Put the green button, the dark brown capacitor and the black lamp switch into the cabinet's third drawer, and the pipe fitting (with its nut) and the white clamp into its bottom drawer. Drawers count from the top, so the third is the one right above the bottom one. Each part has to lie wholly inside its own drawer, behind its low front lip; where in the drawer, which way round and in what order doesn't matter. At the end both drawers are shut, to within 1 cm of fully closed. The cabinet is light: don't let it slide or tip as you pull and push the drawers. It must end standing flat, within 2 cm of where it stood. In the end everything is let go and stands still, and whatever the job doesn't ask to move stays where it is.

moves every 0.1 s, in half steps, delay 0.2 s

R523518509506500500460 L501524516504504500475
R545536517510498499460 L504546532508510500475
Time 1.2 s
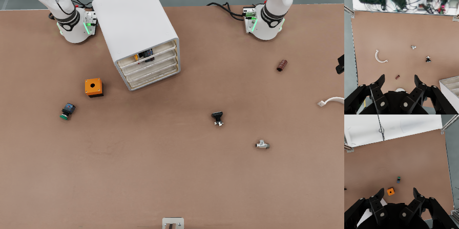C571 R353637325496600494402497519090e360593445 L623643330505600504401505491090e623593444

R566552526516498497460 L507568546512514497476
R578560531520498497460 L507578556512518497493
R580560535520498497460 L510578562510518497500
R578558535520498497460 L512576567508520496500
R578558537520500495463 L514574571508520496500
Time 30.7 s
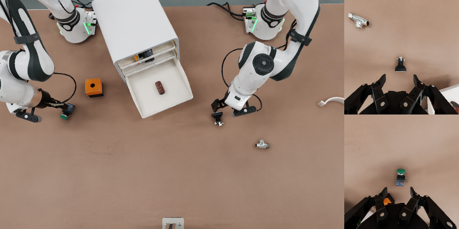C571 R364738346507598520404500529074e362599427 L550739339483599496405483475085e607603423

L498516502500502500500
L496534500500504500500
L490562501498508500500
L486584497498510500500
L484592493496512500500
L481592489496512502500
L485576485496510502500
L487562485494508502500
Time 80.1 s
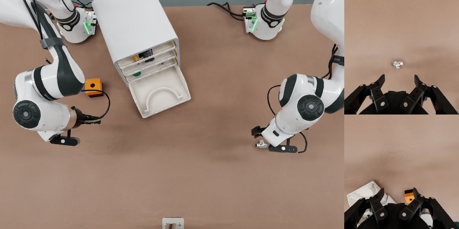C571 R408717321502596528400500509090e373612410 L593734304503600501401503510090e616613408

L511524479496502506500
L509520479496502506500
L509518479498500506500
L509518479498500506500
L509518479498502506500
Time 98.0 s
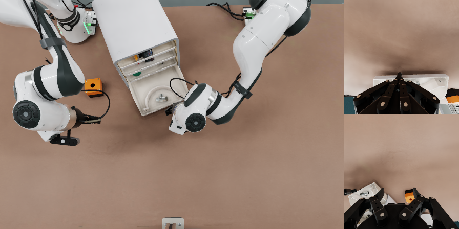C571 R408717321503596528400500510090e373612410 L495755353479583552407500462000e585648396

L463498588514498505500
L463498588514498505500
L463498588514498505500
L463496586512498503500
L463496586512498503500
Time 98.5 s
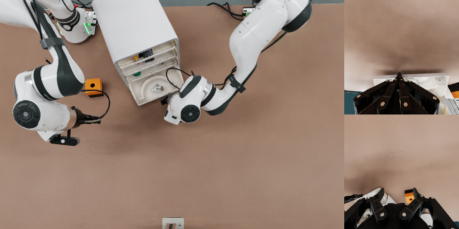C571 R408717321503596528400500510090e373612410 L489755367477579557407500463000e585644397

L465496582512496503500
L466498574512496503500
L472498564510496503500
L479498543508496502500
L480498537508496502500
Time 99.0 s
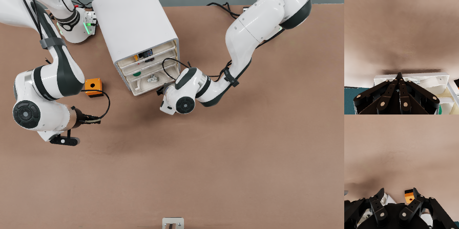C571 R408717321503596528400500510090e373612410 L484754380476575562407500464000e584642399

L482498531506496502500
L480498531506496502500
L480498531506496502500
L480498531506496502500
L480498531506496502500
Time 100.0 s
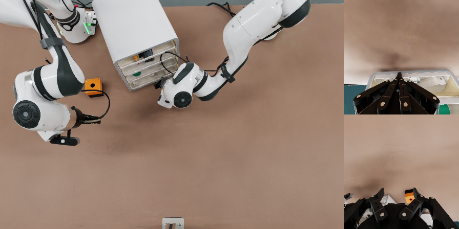C571 R408717321503596528400500510090e373612410 L481754389474572565407500463000e583641400

L487498511
L487498511
L489498511
L494502506
hold
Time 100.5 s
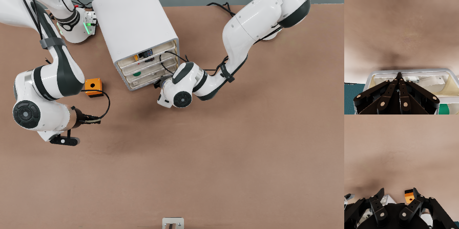C571 R408717321503596528400500510090e373612410 L480754390473571566407500462000e583641400

L502502496
L502502494
L502500494
L500500496
L500498496
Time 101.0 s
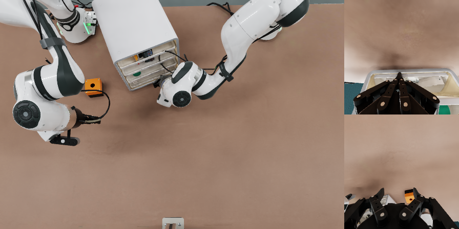C571 R408717321503596528400500510090e373612410 L479754391473571566408501462000e582641401

L498498498
L498498498
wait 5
L511490475
L521480449
L536458426492500498540
L547442411486500497540
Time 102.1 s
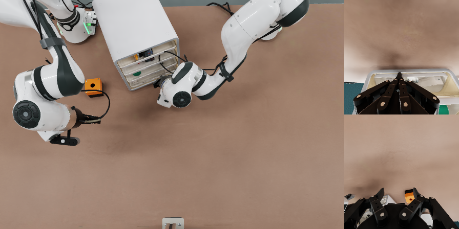C571 R408717321503596528400500510090e373612410 L480754390474571566408501462000e582641401

L561422410475502491540
L573406414467504486540
L577394419461504482540
L582392425459502480540
L588396429459502478536
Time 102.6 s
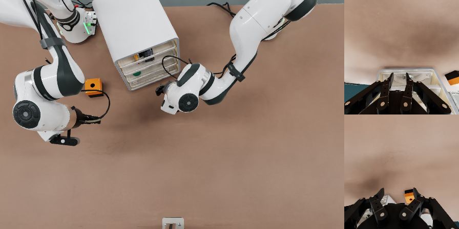C571 R408717321503596528400500510090e373612410 L486741373475578558408499461048e586634402

L590402431459500478522
L572438456471500482509
L549472481481500487500
L532502498491502490500
L522518503494502492500
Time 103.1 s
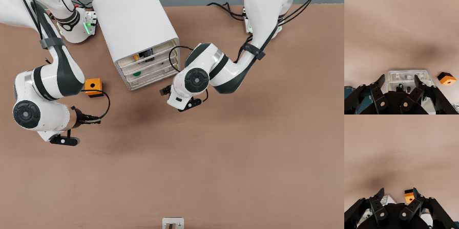C571 R408717321503596528400500510090e373612410 L497721359482590539408498461090e591619410

L518520501496500494500
L516516499496500494500
L510510495496500496500
L504506496
L500502496
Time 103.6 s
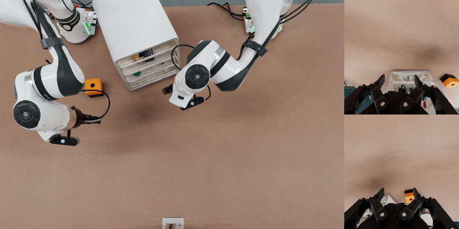C571 R408717321503596528400500510090e373612410 L500721359485591538407501462090e591618412

hold
hold
hold
hold
hold
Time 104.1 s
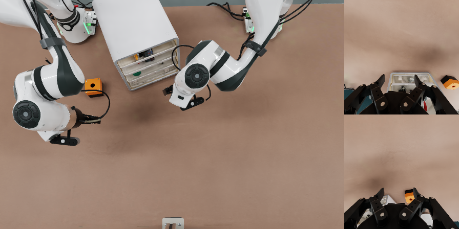C571 R408717321503596528400500510090e373612410 L500722359486592536407501462090e591618412

hold
hold
hold
hold
hold
hold
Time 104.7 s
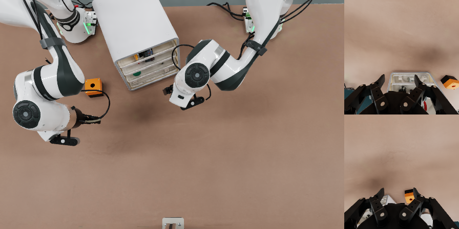C571 R408717321503596528400500510090e373612410 L500722359486592536407501462090e591617412

hold
hold
hold
hold
hold
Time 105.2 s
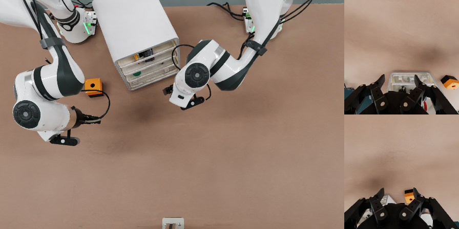C571 R408717321503596528400500510090e373612410 L500722359486592536407501462090e591617412

hold
hold
hold
hold
hold
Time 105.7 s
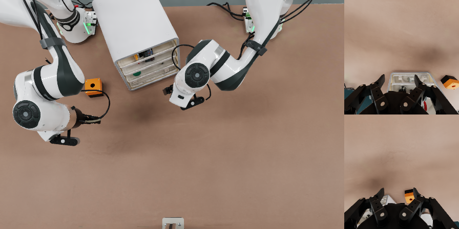C571 R408717321503596528400500510090e373612410 L500722359486592536407501462090e591617412

done
